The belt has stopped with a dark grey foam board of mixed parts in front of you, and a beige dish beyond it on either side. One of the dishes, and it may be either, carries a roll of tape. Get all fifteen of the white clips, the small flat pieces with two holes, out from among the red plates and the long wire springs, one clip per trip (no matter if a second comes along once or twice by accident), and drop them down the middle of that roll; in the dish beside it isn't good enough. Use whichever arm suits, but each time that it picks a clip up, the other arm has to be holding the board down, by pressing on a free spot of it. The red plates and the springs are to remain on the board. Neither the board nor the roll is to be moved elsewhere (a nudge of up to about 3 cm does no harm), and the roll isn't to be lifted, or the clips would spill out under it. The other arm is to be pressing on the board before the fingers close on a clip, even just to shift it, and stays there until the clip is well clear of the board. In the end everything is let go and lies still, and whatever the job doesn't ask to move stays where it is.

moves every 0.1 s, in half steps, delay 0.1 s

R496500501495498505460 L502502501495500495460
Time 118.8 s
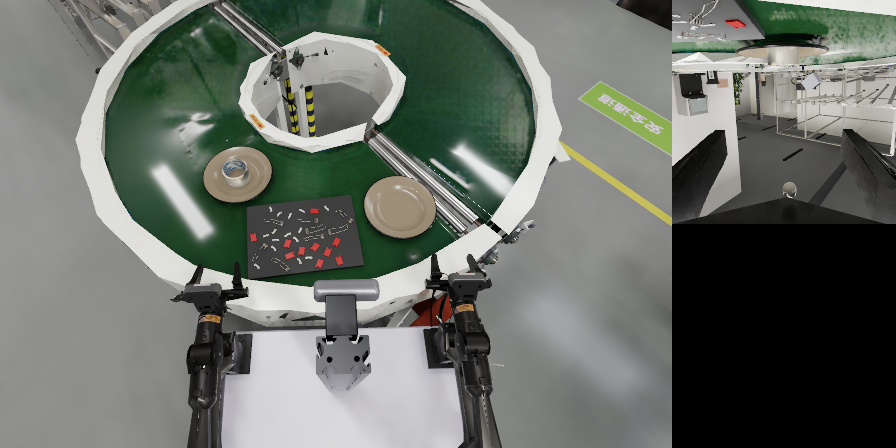C563 R577715339500514599400498500086 L423716334493515599400498493086

R492500502491498511460 L505502503492502492460
R481496507479494522460 L512506505478502481460
R470486512470492533460 L517502510471504471473
R458468520462490544460 L524494512462502459486
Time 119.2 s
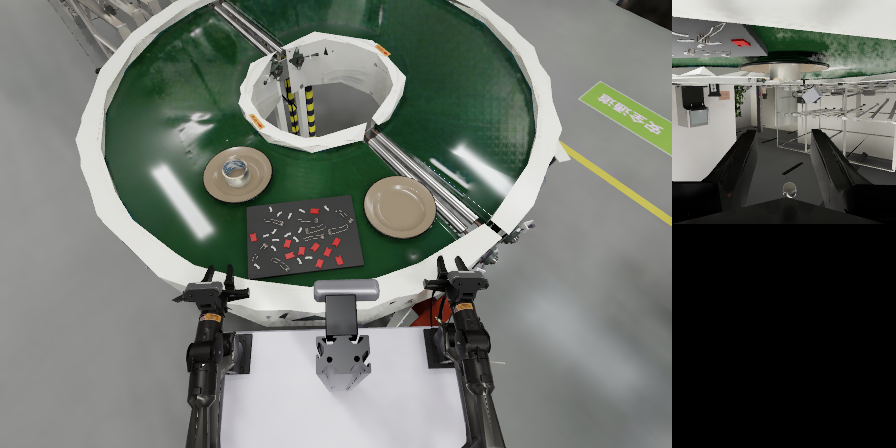C563 R575719339497524597400490499031 L423720334494526597400501494035

R447456525456492551477 L528482517458498453500
R436460530450494553500 L530484519452494453500
R430466532446496552500 L532490520449492452500
R422476534443498549500 L534496520447488457500
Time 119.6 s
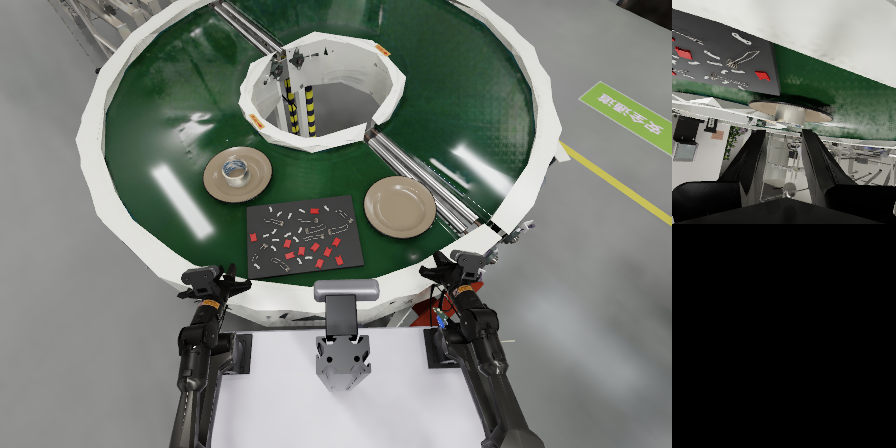C563 R567718342483548586407463502000 L427723335501552586403521489026

R416480535440500545500 L534500520445484459500
R410490535436504540500 L530504519443478466500
R406494534435504536500 L526506518440474471500
R395504527433506535500 L528512517439472475500
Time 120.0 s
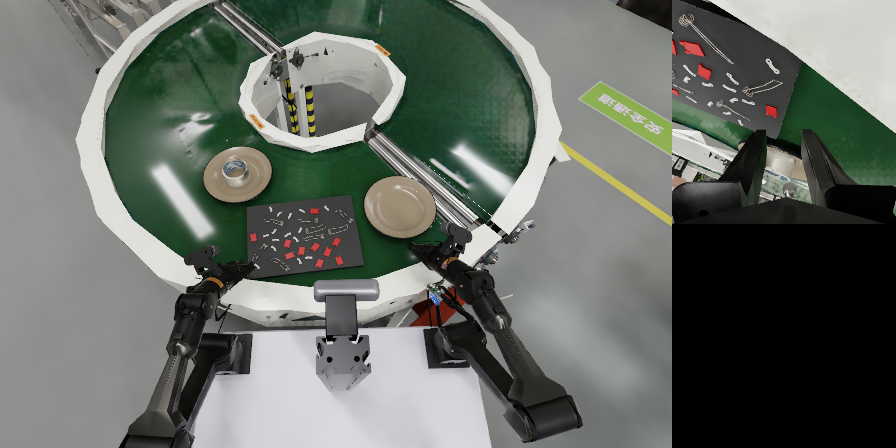C563 R554719347470571564418446521000 L432726337508576565411534470026

R390510522430506532500 L527516515436470480500
R383520513426508526500 L528522511436468486500
R379526506425508523500 L527524507436466493500
R382530495430510517500 L523526502439466498500
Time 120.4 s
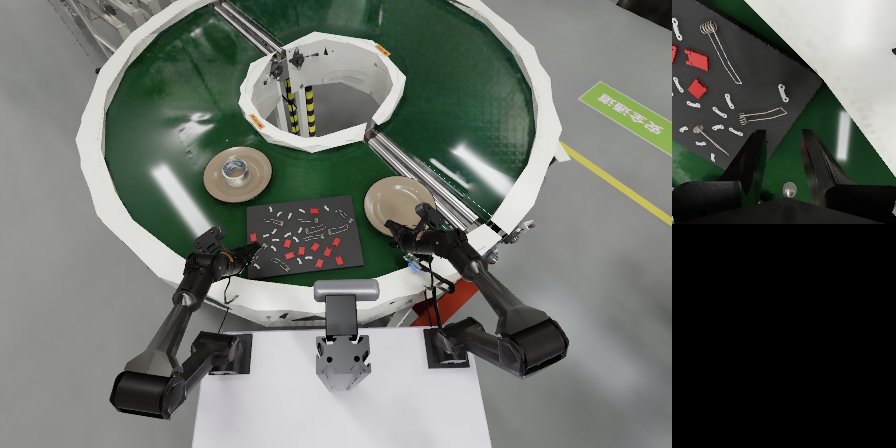C563 R537726351462586533428450548000 L436731341508593536422528445026

R388532485433508512500 L520526497443466503500
R409522477444506509500 L514518490454472506500
R427510474455504508500 L510512485460478507500
R451492472469500507500 L503502482472486505500
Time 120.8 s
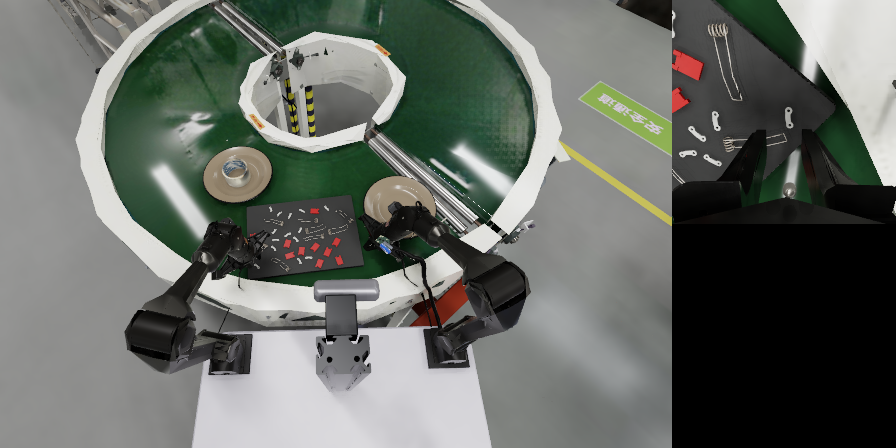C563 R521737352460592506435467568000 L440738343504599510432510427026

R466478474479498506500 L501494479479490506500
R479466475487494506500 L498486478485494504500
R485460477491494506500 L496480476489496505500
R490458478494492508500 L494478477491498505500
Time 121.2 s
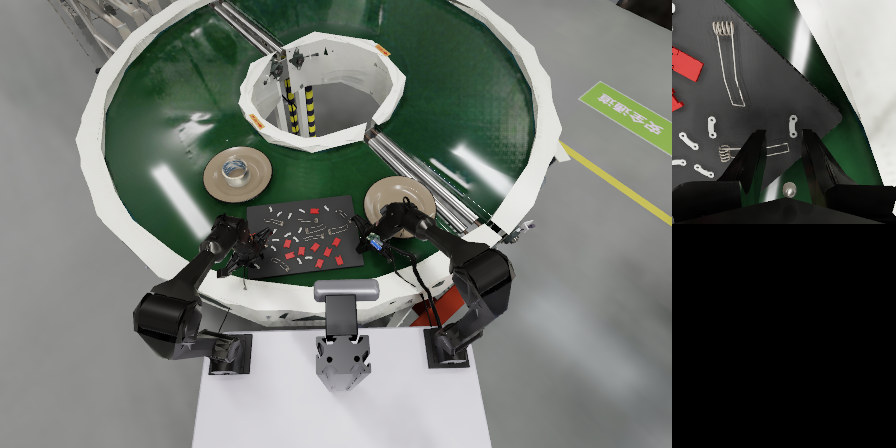C563 R517740352461592499437474573000 L441741344503600504436505423026

R490456478496492507500 L494478477491498505500
R492456477496492507500 L494478477490500503500
R492458477495492505500 L494482477490500503500
R494462479495492505500 L494486479492500502500
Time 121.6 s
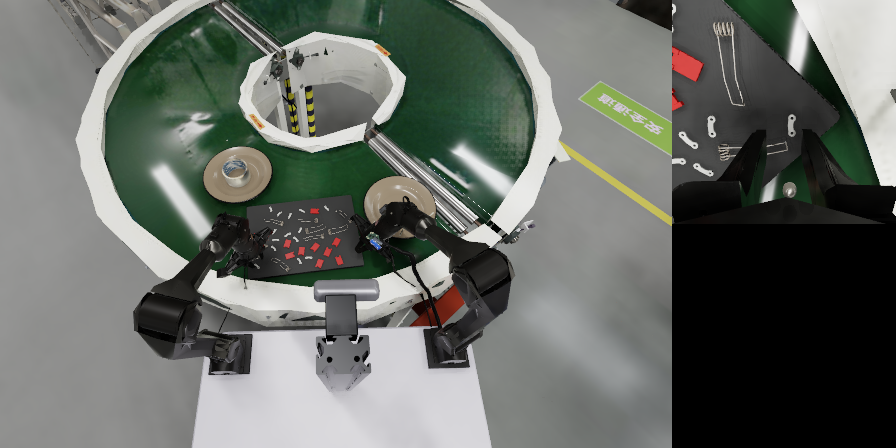C563 R516739352459591499438473573000 L441740343502600503436503423026

R497472480495492504500 L495490483494500502500
R500486484496494501500 L497496488
R501496489 L498498494
R501500496
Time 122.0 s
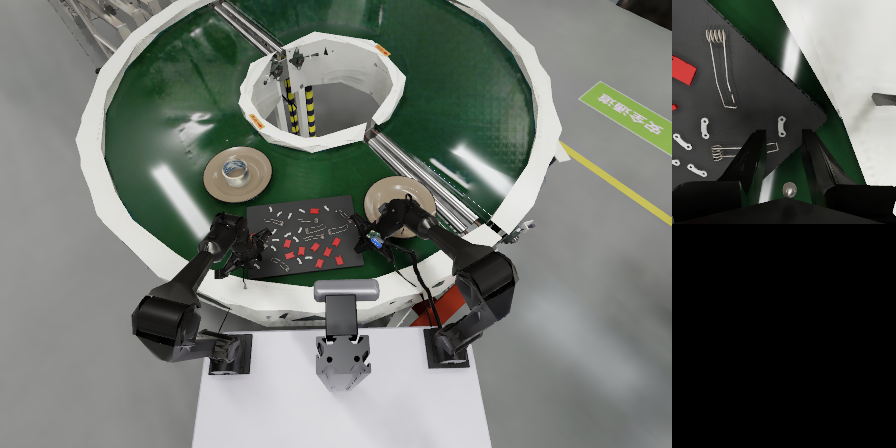C563 R515735349458591495435474572000 L441738341501600500436501423026

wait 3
R500508500
R500512500
R501518498
R502524499
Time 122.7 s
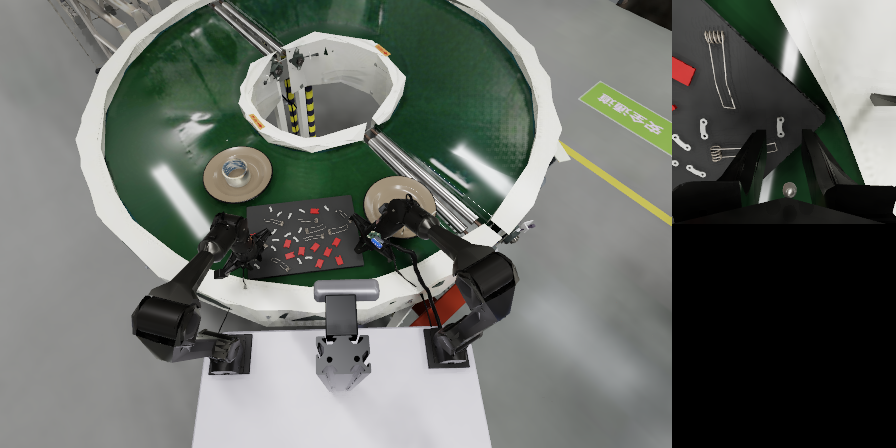C563 R515735349458591495435474571000 L440738341501600500436501423026

R502528499
R502530499
R502532499
R502532499
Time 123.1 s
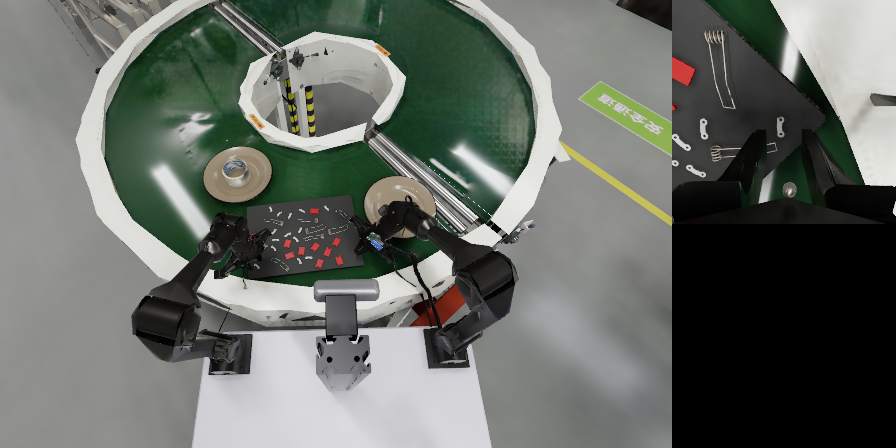C563 R515737349457590495435473571000 L440738341501600500436501423026

R502532499
R502532499
R502532499
R502532499
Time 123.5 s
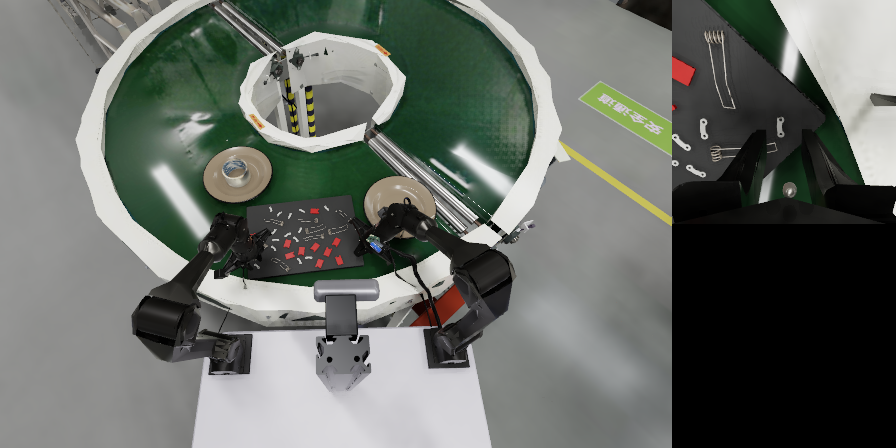C563 R515740349457590495435473571000 L440738341501600500436501423026

R503528497
R503528497
R503528497
R503530497
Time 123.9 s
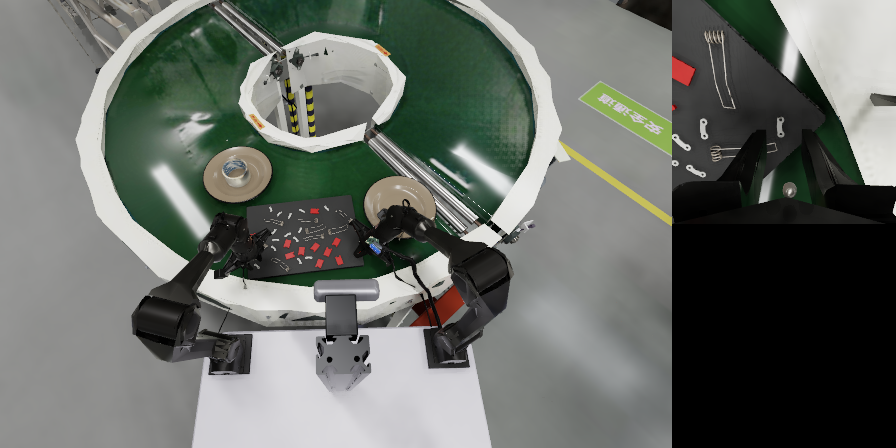C563 R515743349457590496435473571000 L440738341501600500436501423026

R503532497
R503532497
R503532497
R500500500500500500500
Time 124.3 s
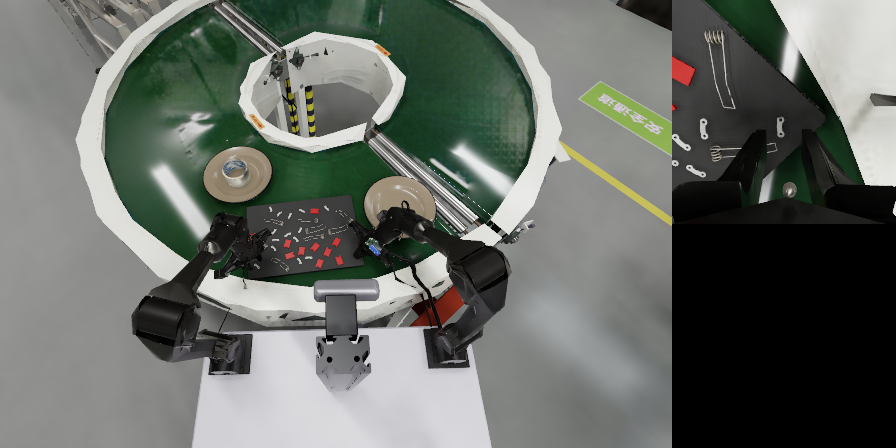C563 R515745349457590496435472571000 L440738341501600500436501423026

hold
hold
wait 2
R500506500
R500506500
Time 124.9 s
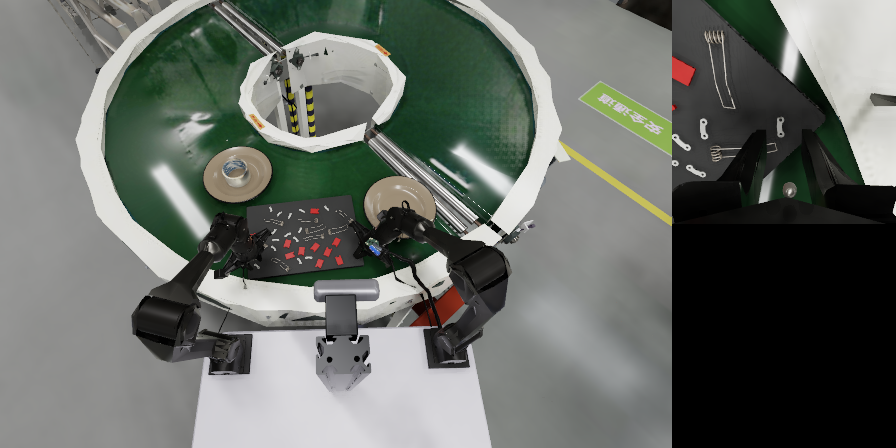C563 R515745349457590496435472571000 L440738341501600500436501423026

R500508500
R500512500
R500514500
R502518499
R500518500
R502522499
R502522499
R502522499
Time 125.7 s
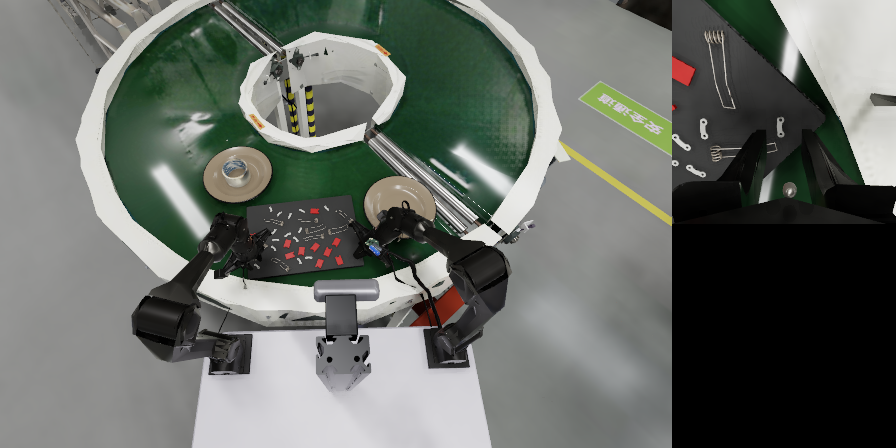C563 R515745349457590496435472570000 L440738341501600500436501423026

R502522499
R502522499
R502522499
R502522499 L502512501
R502522499 L505524503
R502522499 L505536505
R502522499 L505544503
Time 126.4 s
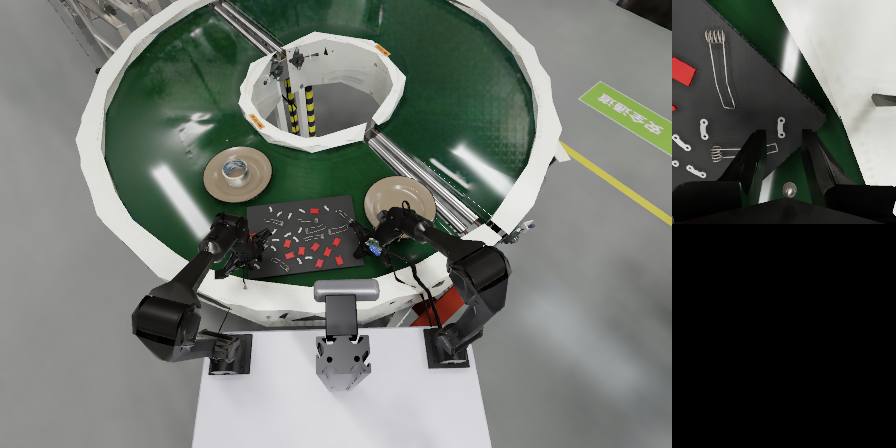C563 R515745349456590496435472570000 L441739341501600500436501423026

R502522499 L502542499
R502522499 L502538499
R502522499 L499532498
R502522499 L499530498
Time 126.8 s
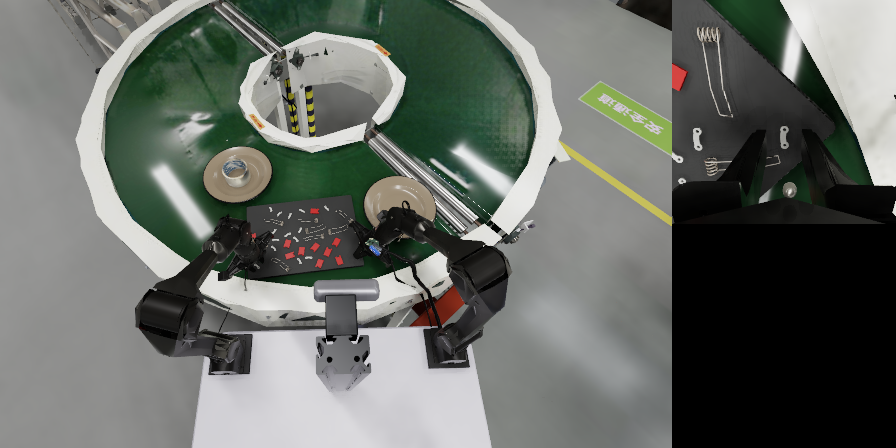C563 R515745349456590496435472570000 L441744342501600500437501423026

R502522499 L499530498
R502522499 L499530498
R502522499 L499524496498500501475
R502522499 L501522496498500501475
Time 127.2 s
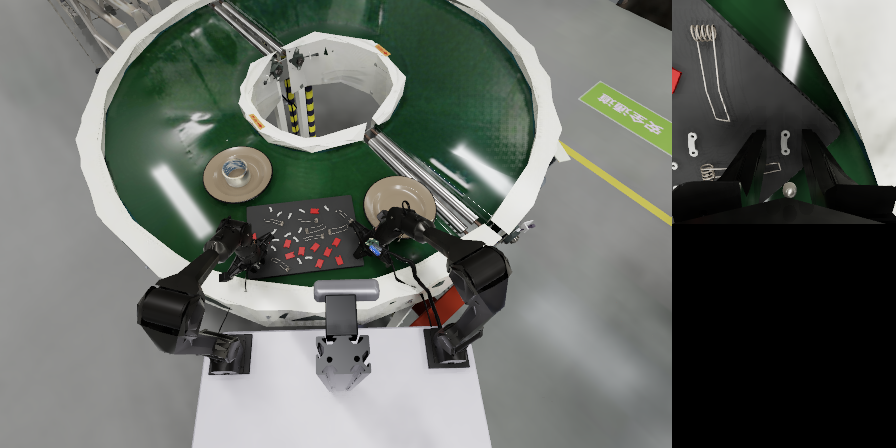C563 R515745349456590496435472570000 L441746341501600499436500423020

R502522499 L505520505502500499488
R502522499 L508520508
R502522499 L508520506
R502522499 L508520506
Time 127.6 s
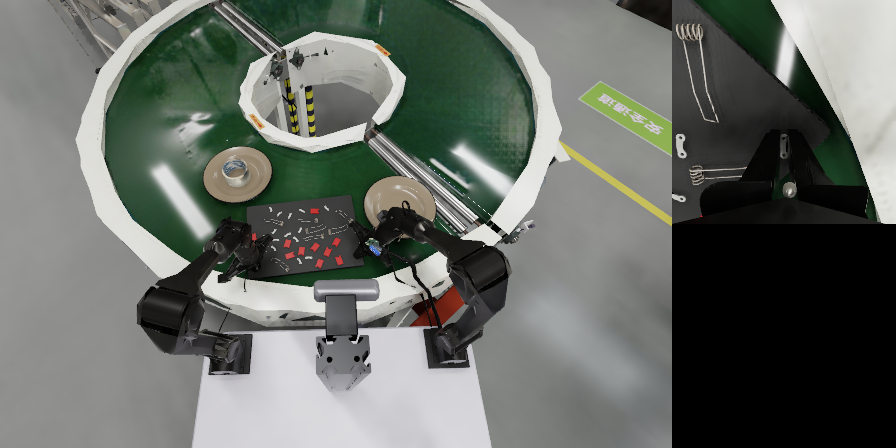C563 R515745349456590496435472570000 L440746340499600498437498423006

R502522499 L508482506
R502522499 L508444506
R502522499 L507448504
R502522499 L504466499
R502522499 L502490493
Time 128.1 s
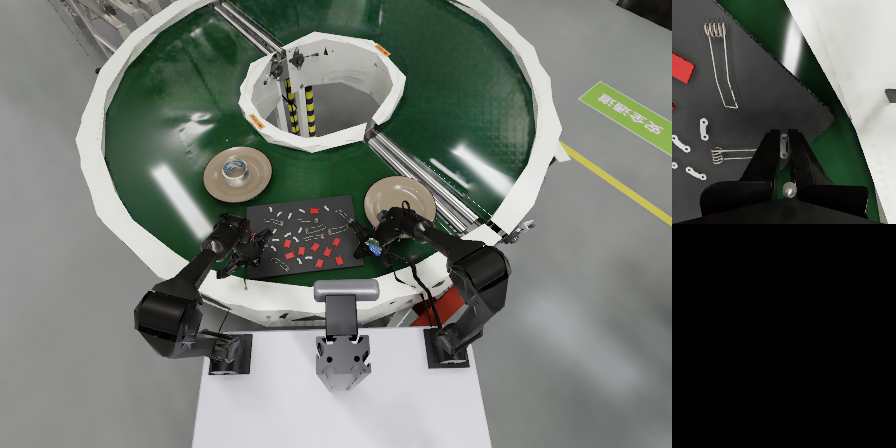C563 R515745349456590496435472570000 L441740342500600501436501423006

R502522499 L503500495
R502522499 L503500497
R502522499 L503500497
R502522499 L503500497
R502522499 L503500497
R502522499
R502522499
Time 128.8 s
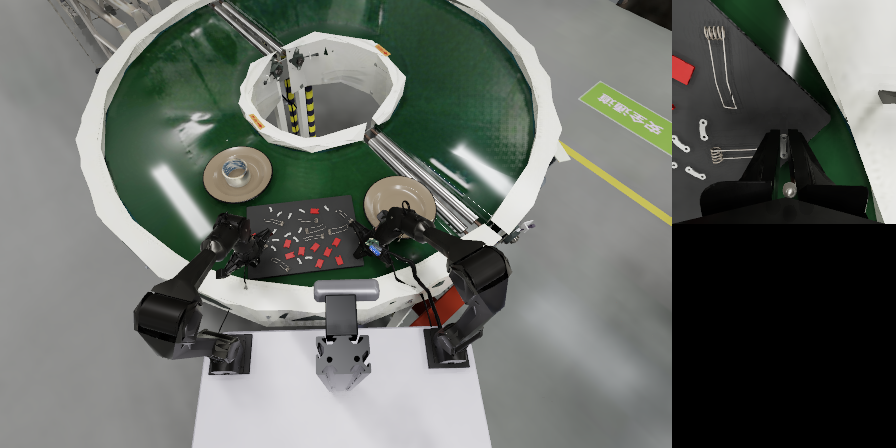C563 R515745349456590496435472570000 L441740342500600500436500423006

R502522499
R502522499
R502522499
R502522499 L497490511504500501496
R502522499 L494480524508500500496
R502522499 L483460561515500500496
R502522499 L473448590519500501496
